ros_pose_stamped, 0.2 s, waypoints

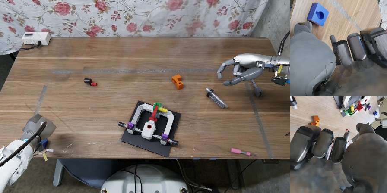R 493 -285 263, -31 66 -68, -95 -22 22, 24, tips -50 -137 238, -48 -168 237, -18 -133 140, 0 -134 138, 15 -145 126. L 352 403 81, 9 57 -82, 100 -7 6, 52, tips -68 133 221, -69 197 222, -27 150 121, -12 153 121, 8 162 108. Camera 32 1 866, 55 -1 -84, -1 -100 0
right_pose: {position: {x: 0.4934, y: -0.2850, z: 0.2632}, orientation: {x: -0.689, y: 0.605, z: 0.367, w: 0.159}}
right_gripper: {position: 0.0240}
right_thumb: {thumb_x: -0.0503, thumb_y: -0.1365, thumb_z: 0.2380}
right_index: {index_x: -0.0483, index_y: -0.1685, index_z: 0.2374}
right_middle: {middle_x: -0.0181, middle_y: -0.1334, middle_z: 0.1395}
right_ring: {ring_x: 0.0003, ring_y: -0.1338, ring_z: 0.1377}
right_little: {little_x: 0.0150, little_y: -0.1446, little_z: 0.1258}
left_pose: {position: {x: 0.3516, y: 0.4025, z: 0.0813}, orientation: {x: -0.690, y: -0.657, z: -0.240, w: 0.187}}
left_gripper: {position: 0.0523}
left_thumb: {thumb_x: -0.0677, thumb_y: 0.1328, thumb_z: 0.2214}
left_index: {index_x: -0.0686, index_y: 0.1967, index_z: 0.2217}
left_middle: {middle_x: -0.0274, middle_y: 0.1497, middle_z: 0.1209}
left_ring: {ring_x: -0.0117, ring_y: 0.1528, ring_z: 0.1208}
left_little: {little_x: 0.0077, little_y: 0.1623, little_z: 0.1082}

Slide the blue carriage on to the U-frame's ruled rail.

right_pose: {position: {x: 0.4931, y: -0.2848, z: 0.2622}, orientation: {x: -0.689, y: 0.605, z: 0.367, w: 0.159}}
right_gripper: {position: 0.0268}
right_thumb: {thumb_x: -0.0499, thumb_y: -0.1372, thumb_z: 0.2378}
right_index: {index_x: -0.0483, index_y: -0.1684, index_z: 0.2373}
right_little: {little_x: 0.0149, little_y: -0.1447, little_z: 0.1258}
left_gripper: {position: 0.0548}
left_thumb: {thumb_x: -0.0676, thumb_y: 0.1331, thumb_z: 0.2214}
left_index: {index_x: -0.0684, index_y: 0.1962, index_z: 0.2216}
left_middle: {middle_x: -0.0274, middle_y: 0.1498, middle_z: 0.1208}
left_ring: {ring_x: -0.0117, ring_y: 0.1527, ring_z: 0.1209}
